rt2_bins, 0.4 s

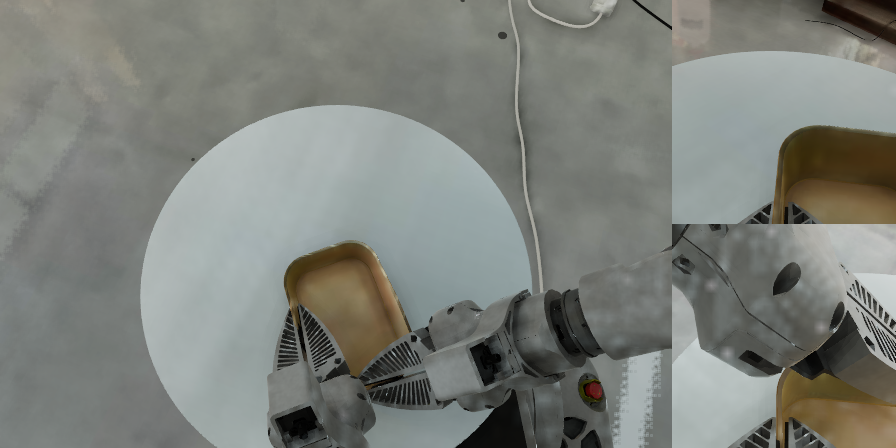R 380 158 52, -16 69 -70, 92 36 14, 3. L 455 237 52, 80 21 -56, 35 -92 15, 3. Camera 328 185 705, 35 2 -94, 2 -100 -1

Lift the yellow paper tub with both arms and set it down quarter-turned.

0 129 128 135 127 127 123 253 131 126 135 128 129 123 253
